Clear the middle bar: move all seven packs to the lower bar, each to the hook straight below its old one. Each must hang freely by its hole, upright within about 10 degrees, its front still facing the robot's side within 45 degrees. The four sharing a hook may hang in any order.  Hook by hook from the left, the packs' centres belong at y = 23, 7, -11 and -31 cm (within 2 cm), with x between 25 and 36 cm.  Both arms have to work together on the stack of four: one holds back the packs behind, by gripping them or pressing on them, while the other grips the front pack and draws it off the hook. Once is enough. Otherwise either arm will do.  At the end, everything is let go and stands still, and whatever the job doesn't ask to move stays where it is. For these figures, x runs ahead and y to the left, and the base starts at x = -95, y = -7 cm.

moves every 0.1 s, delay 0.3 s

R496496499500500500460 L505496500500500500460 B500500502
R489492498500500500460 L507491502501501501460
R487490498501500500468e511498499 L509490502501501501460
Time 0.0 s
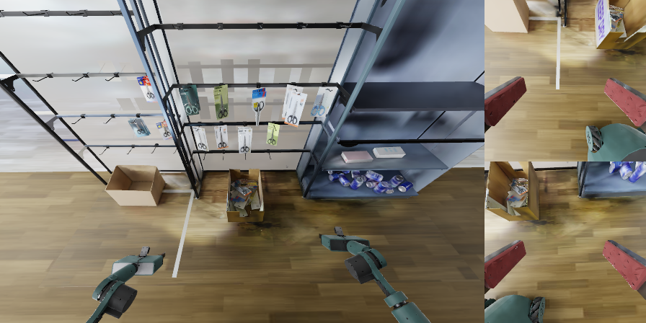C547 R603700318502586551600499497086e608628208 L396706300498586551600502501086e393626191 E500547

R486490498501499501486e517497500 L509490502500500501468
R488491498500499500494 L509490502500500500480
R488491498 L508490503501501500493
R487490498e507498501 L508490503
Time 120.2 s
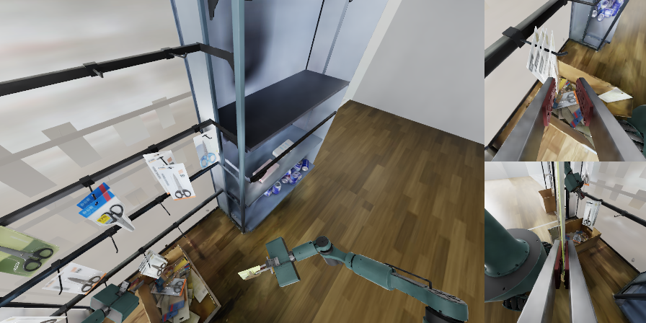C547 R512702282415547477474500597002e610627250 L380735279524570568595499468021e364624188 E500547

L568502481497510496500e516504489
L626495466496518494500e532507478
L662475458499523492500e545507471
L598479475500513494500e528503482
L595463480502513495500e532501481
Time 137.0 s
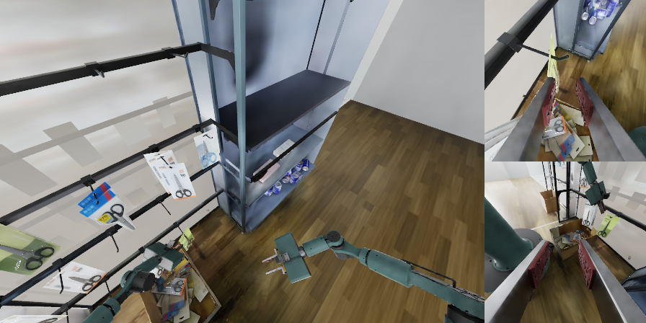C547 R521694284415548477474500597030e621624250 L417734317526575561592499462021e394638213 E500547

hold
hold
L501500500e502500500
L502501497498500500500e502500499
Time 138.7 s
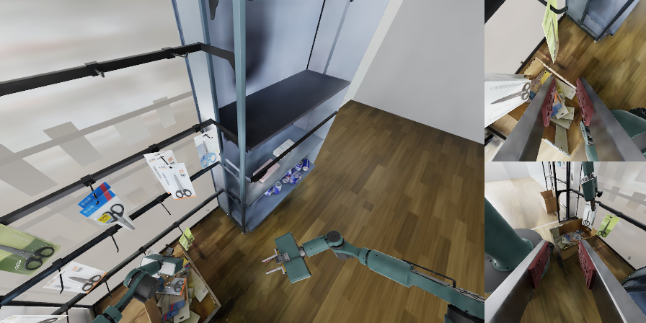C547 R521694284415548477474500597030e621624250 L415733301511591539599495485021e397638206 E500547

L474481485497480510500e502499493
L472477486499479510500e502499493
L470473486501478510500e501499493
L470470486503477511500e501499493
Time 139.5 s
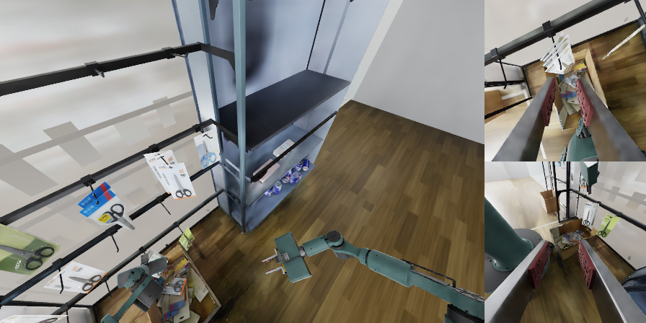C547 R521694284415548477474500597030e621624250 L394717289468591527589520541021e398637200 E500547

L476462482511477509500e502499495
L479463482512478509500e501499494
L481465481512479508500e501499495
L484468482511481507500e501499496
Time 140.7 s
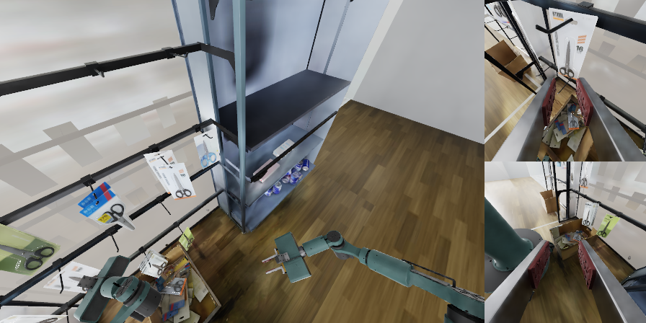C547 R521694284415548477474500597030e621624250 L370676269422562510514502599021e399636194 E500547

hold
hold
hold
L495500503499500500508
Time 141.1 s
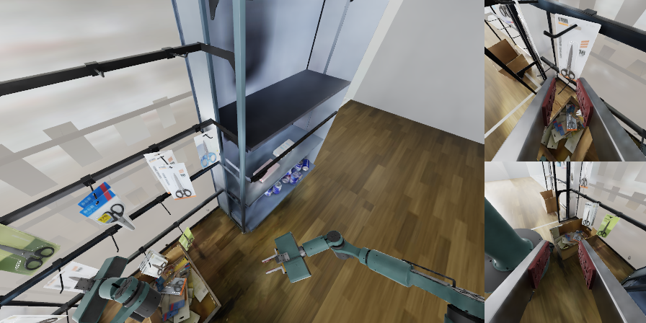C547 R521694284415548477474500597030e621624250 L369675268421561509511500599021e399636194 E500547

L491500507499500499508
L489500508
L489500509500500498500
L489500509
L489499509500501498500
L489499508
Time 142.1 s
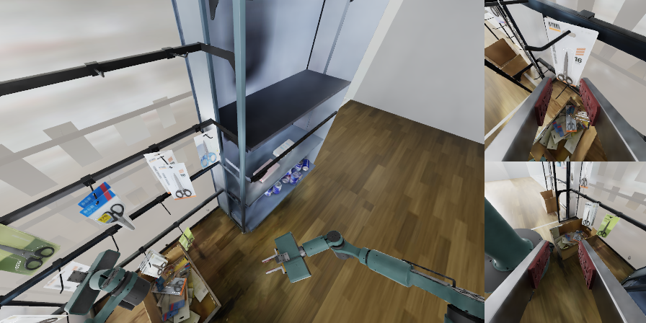C547 R521694284415548477474500597030e621624250 L361675273424564508511501599029e395637197 E500547

L489500508500500498500
L489500509
L489500509500500499500
L490499509499500498500
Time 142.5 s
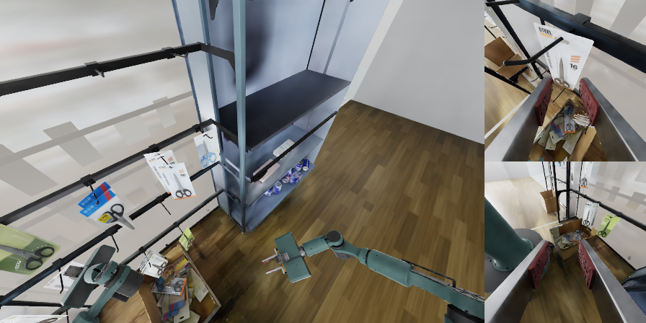C547 R521694284415548477474500597030e621624250 L356675276425566508511501599029e392637200 E500547

L489499509
L489502507
L489504505500500499500
L490505504
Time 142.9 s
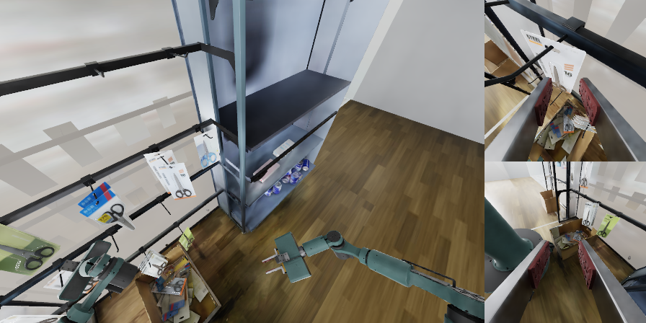C547 R521694284415548477474500597030e621624250 L352675280427568507511501599029e389637203 E500547

L489507502
L490508501
L490508501
L494505501
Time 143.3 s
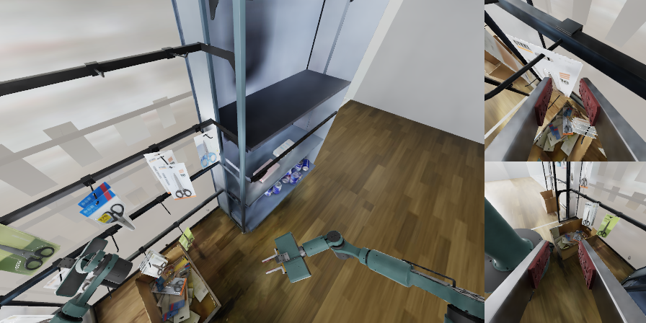C547 R521694284415548477474500597030e621624250 L347677282428569507511501599029e387637205 E500547

L498501501
hold
L501501497
L503503494
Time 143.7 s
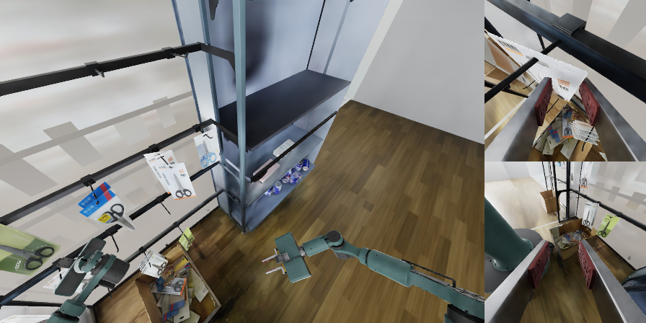C547 R521694284415548477474500597030e621624250 L344679282428569507511501599029e385636204 E500547

L505502493
L506501494500500501500
L504500497
L504500497500500501493
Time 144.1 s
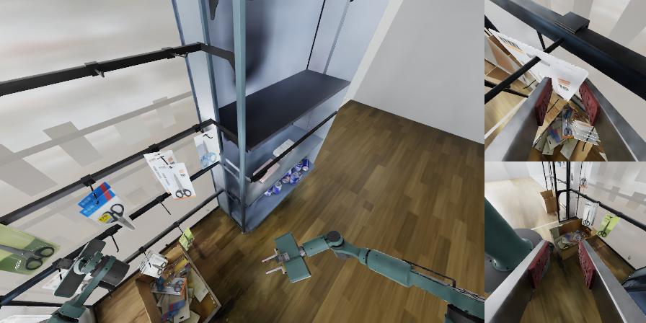C547 R521694284415548477474500597030e621624250 L344680281428568508511501599029e385636204 E500547

L504499496500500501493
L504499496
L502500496
L501500495
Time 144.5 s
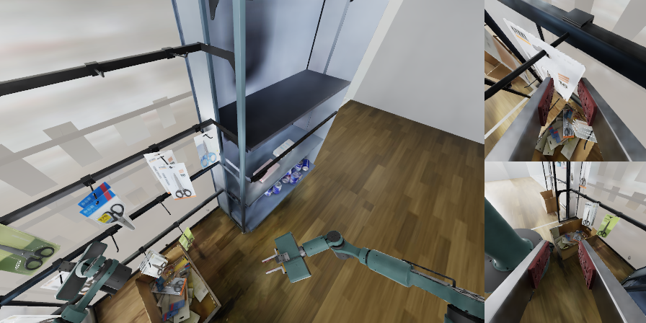C547 R521694284415548477474500597030e621624250 L346680279427567508511501599024e387636202 E500547

L501499495500500501500
L501499497
L499500497
L498500497
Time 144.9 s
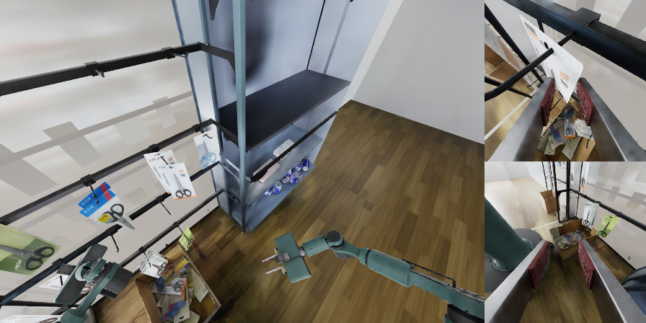C547 R521694284415548477474500597030e621624250 L347679277426567508511501599023e387636200 E500547

L498500497
L498500498
L498500498
L498500499
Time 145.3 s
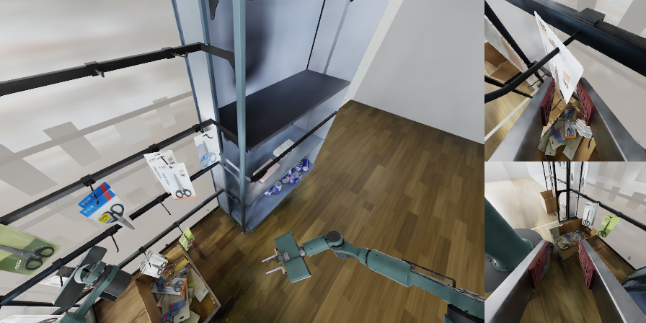C547 R521694284415548477474500597030e621624250 L347679276426567508511501599023e387636199 E500547

L499499499
L499499499
L500500498500500501477
L501500498500500501477
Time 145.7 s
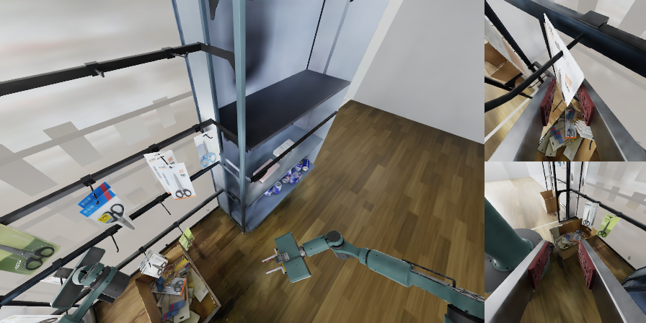C547 R521694284415548477474500597030e621624250 L346679275426566508511501599023e387635198 E500547

L502500499500500500492
L502500499
L501500499
L501500499
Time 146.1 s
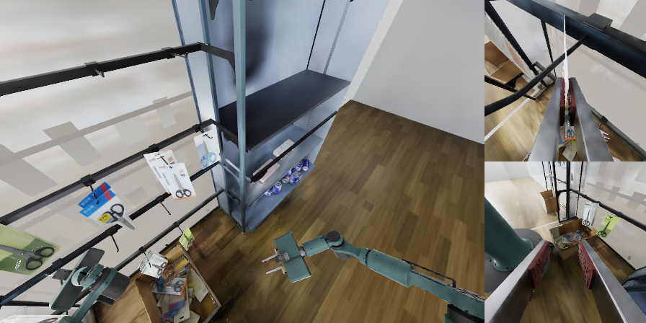C547 R521694284415548477474500597030e621624250 L346679274425566507510500599002e387635197 E500547

L502500499
L502500499
hold
hold
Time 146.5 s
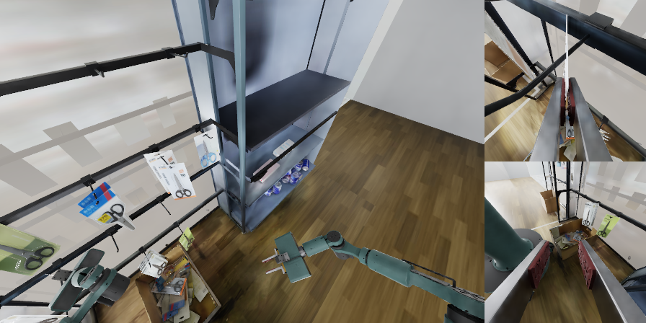C547 R521694284415548477474500597030e621624250 L347679274425566508511501599002e387635196 E500547

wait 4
L505499497500500499499
L509499493500500497499
L509499492500500497499
L510498491499501497499
L511498491499501497499
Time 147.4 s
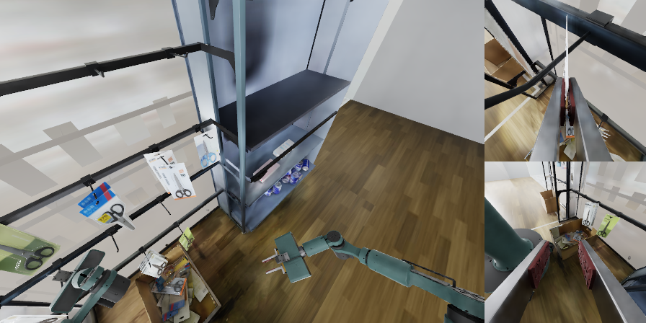C547 R521694284415548477474500597030e621624250 L348679273426567508511500599002e388635195 E500547

L509499492499500497499
L510498492498500494499
L511496492497499490499
L509495493495499486499
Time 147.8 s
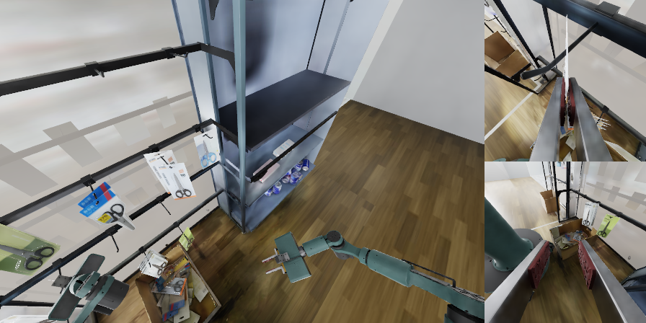C547 R521694284415548477474500597030e621624250 L353678269429570508512501599002e389635192 E500547

L506496495494500484499
L506495496495499485499
L506494496496499486499
L507494495498499492499
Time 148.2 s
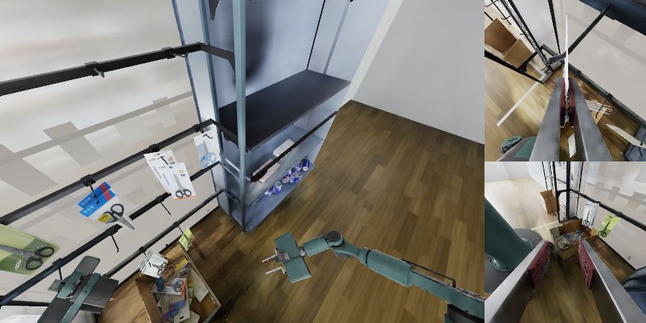C547 R521694284415548477474500597030e621624250 L357677265442581502512506599002e390635192 E500547

L507494494
L507493493
L507492493
L507492493
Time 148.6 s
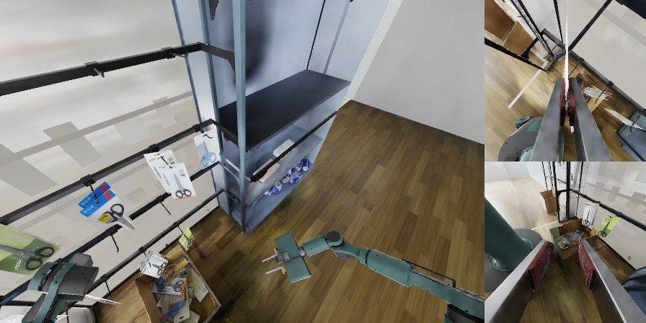C547 R521694284415548477474500597030e621624250 L359674264455589498512508599002e390636197 E500547

L507492493
L507493493
L507494492
L508493492
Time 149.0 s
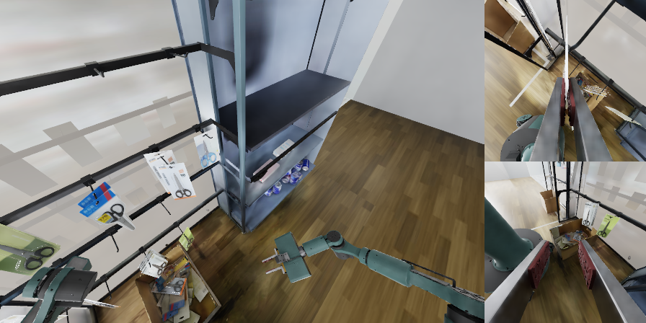C547 R521694284415548477474500597030e621624250 L362670261455589498512508599002e392635195 E500547

L508493492
L507493492
L507493492
L505496496
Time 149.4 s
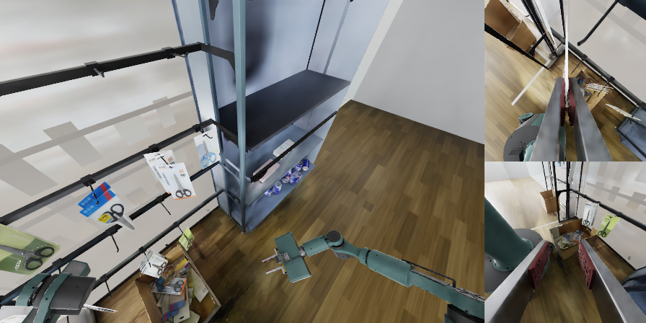C547 R521694284415548477474500597030e621624250 L365667257455589498512508599002e393635193 E500547

hold
hold
hold
L500506503e496499499
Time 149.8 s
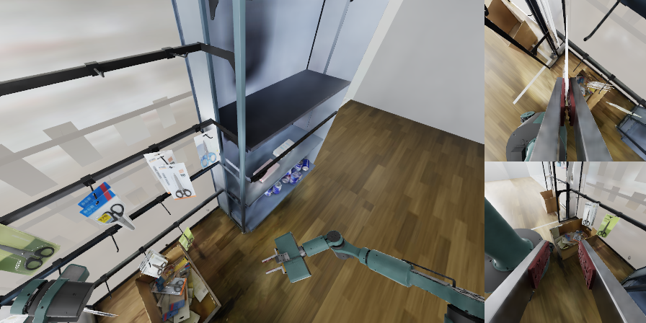C547 R521694284415548477474500597030e621624250 L367665255455589498512508599002e394635192 E500547

L502523509500501502499e489498496
L503545511500500503499e482495493
L504561505500499503499e476493491
L503567494499498502499e475492491
L500561485498497500499e479493492
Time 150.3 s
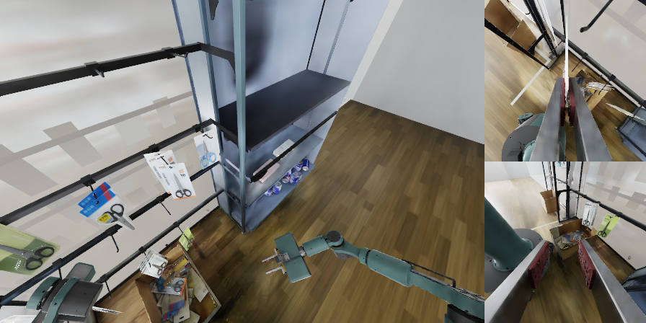C547 R521694284415548477474500597030e621624250 L368672257454589498511508599002e391635191 E500547

L498539486498497500499e486495495
L499514494e495498499
L500502499
hold
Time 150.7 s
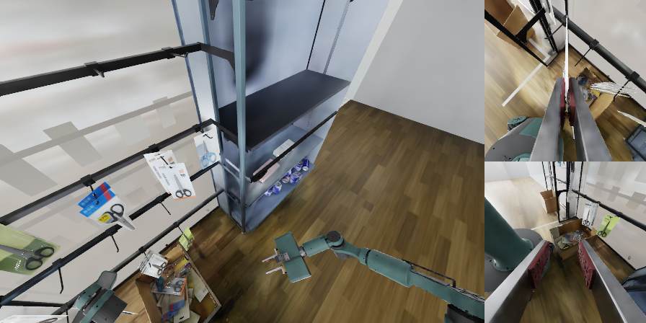C547 R521694284415548477474500597030e621624250 L369698254452588495507509599002e383632188 E500547

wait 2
L501505503e498500502
L504516506501501499499e496502508
L507530510e492503514
L506541511e490504523
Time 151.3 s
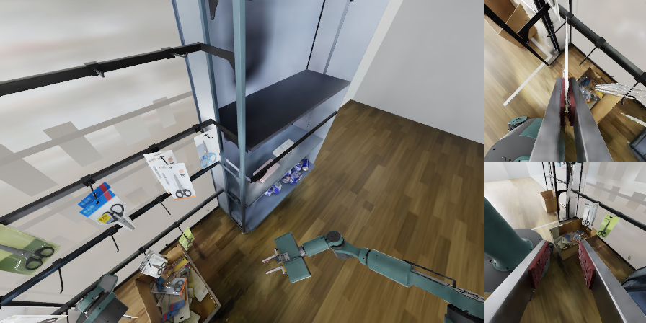C547 R521694284415548477474500597030e621624250 L369700253452588494506510599002e382632188 E500547

L502546511e489504528
L496547507499499501499e488504530
L490544504499498502499e488503530
L485537502500497503499e490501527
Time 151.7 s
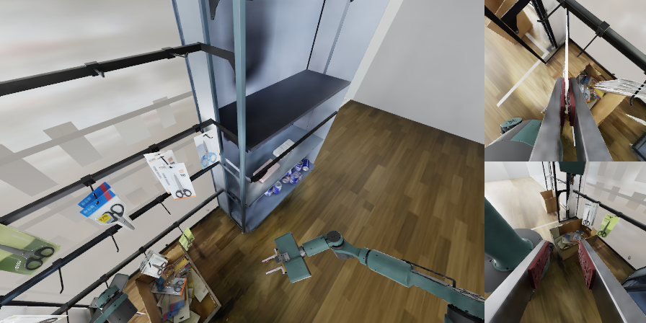C547 R521694284415548477474500597030e621624250 L371715256453588495507510599002e378633194 E500547

L485527501500497503499e492500521
L489515500e495500513
L495505501e498500505
hold
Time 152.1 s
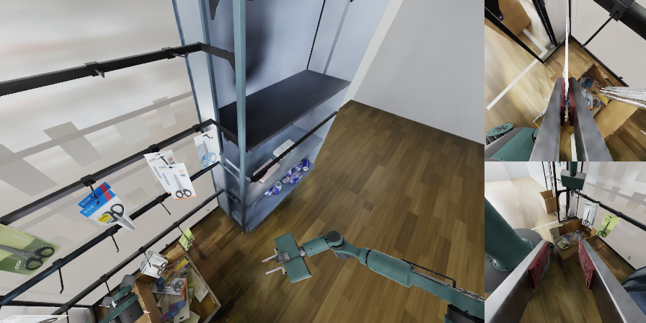C547 R521694284415548477474500597030e621624250 L367732257450586492502511599002e374634205 E500547

hold
hold
hold
L498503505500499500499
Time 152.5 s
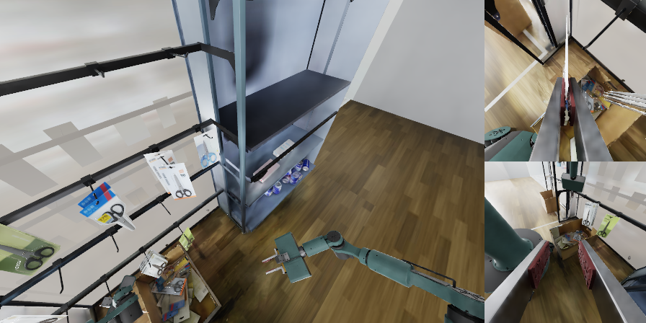C547 R521694284415548477474500597030e621624250 L365734257450586492502511599002e373634207 E500547

L497505509
L497506510
L498504508
L497504506
L496505506
L496505506
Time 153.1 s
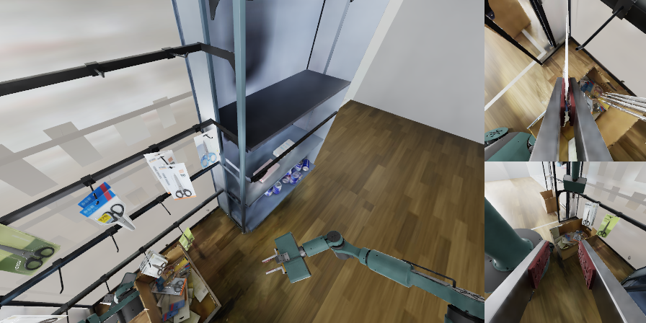C547 R521694284415548477474500597030e621624250 L364737260449586491501511599002e373634211 E500547

L498503504
L498503503
L497504503
L497504504
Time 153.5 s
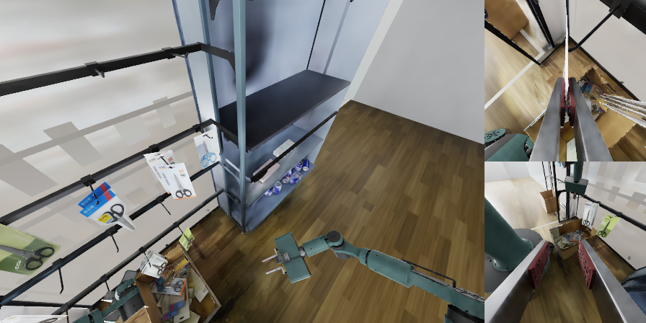C547 R521694284415548477474500597030e621624250 L362738262449586491501511599002e374634213 E500547

L497503504
L497502503
L497502503
L498502503
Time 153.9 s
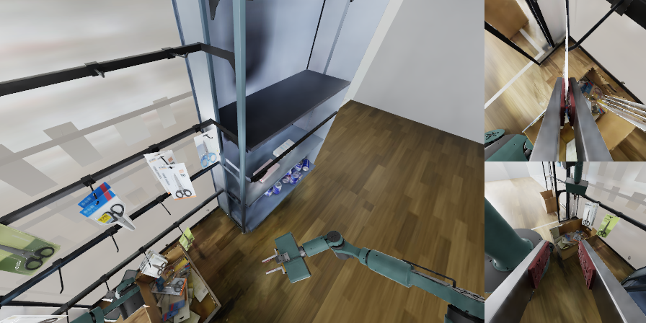C547 R521694284415548477474500597030e621624250 L361740262450586491501511599002e374635215 E500547

L498502503
L498502502
L498501502
L498501502
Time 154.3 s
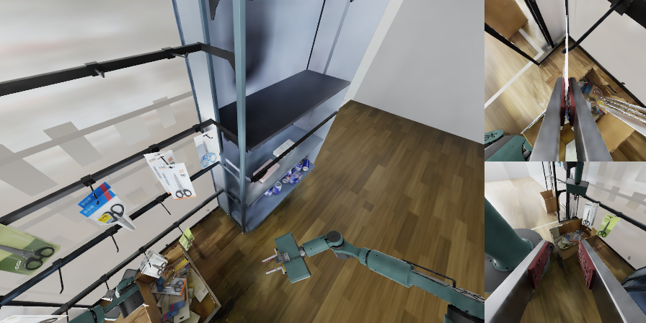C547 R521694284415548477474500597030e621624250 L360741263450586491501511599002e374635216 E500547

L498501502
L498501502
L498501502
L499501502
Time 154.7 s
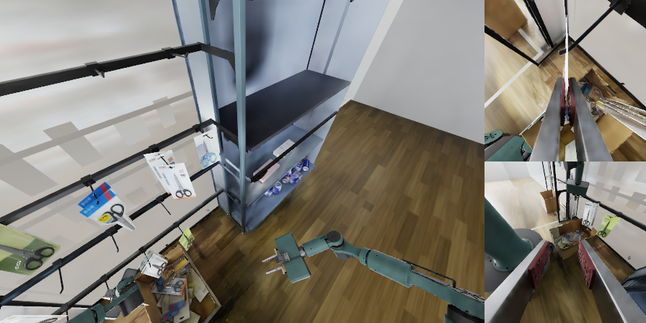C547 R521694284415548477474500597030e621624250 L360742264450586491501511599002e374635217 E500547

L499501502
L498501502
L498501502
L498501501
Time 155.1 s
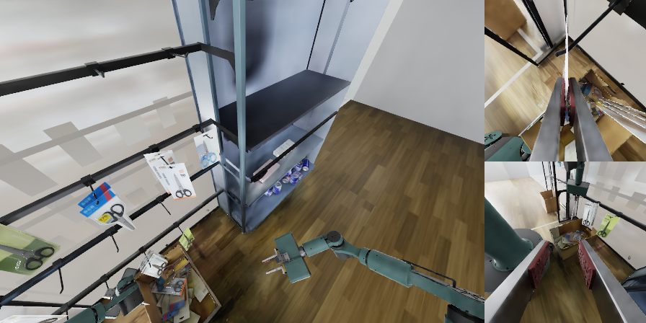C547 R521694284415548477474500597030e621624250 L359743264450586491501511599002e374635217 E500547

L498501501
hold
hold
hold
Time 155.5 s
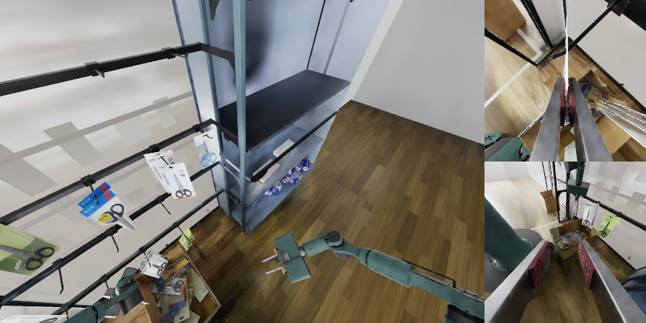C547 R521694284415548477474500597030e621624250 L358743265450586491501511599002e374635218 E500547

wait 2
L498502503501498504499
L495503505502496508499
L496504506503494509499
L497504507504494510499
L497503508504494511499
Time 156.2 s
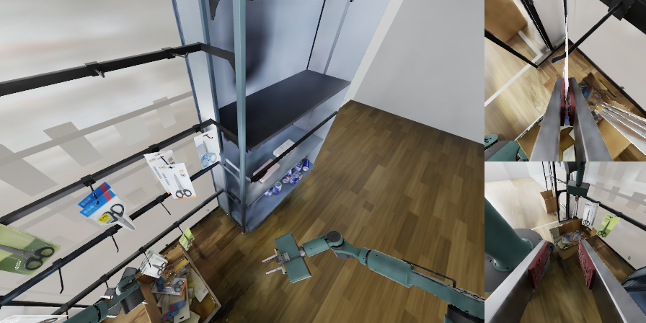C547 R521694284415548477474500597030e621624250 L357744266446584491498510600002e377635220 E500547

L497503507504494511499
L499501504502497506514
L501500503501500501512
hold
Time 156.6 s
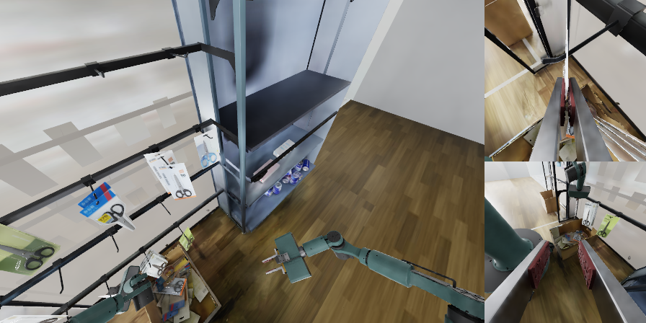C547 R521694284415548477474500597030e621624250 L355745267434575489487503599002e385636228 E500547

hold
hold
hold
L505497501
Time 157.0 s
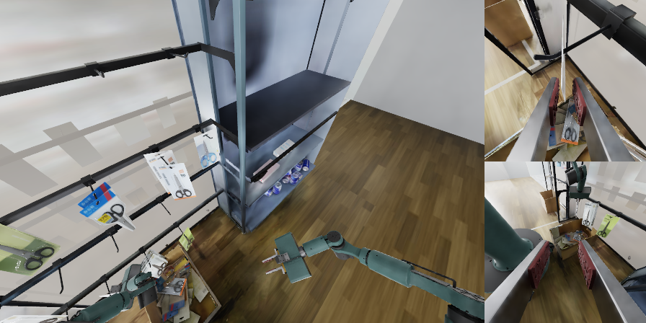C547 R521694284415548477474500597030e621624250 L355746269432573490486501599014e388636232 E500547

L509494502
L510493501e509502492
L510492501e511503491
L510493499500499500508
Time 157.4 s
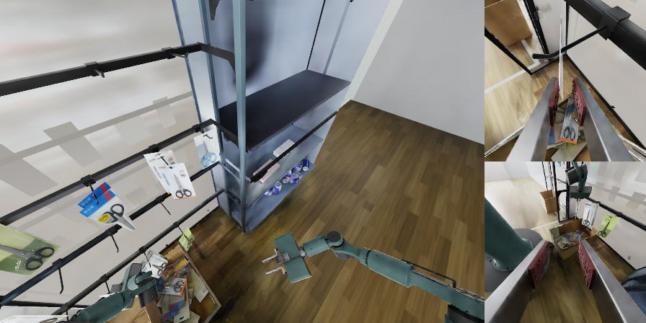C547 R521694284415548477474500597030e621624250 L356744270432573490486500599014e388637231 E500547

L509493498500500500508
L508493496
L507493493
L507493492
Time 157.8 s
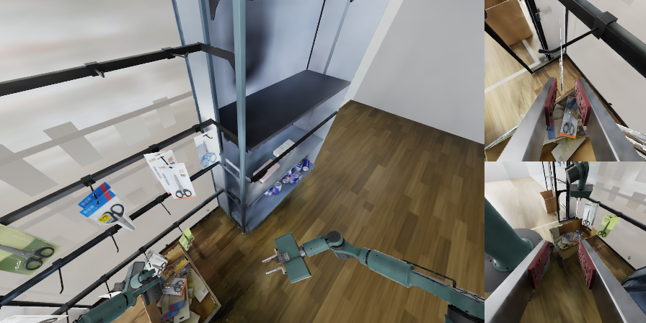C547 R521694284415548477474500597030e621624250 L360741271432573490486500599020e391637228 E500547

L507493492e507502487
L507493492e508502487
L508494492
L504496495
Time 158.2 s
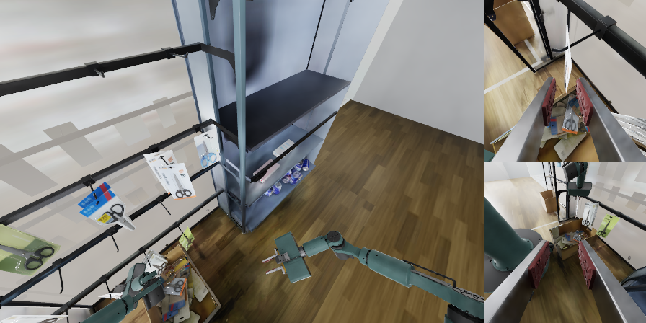C547 R521694284415548477474500597030e621624250 L364738269432573491486500599021e391638223 E500547

L501499498
hold
hold
L498498500e499500500
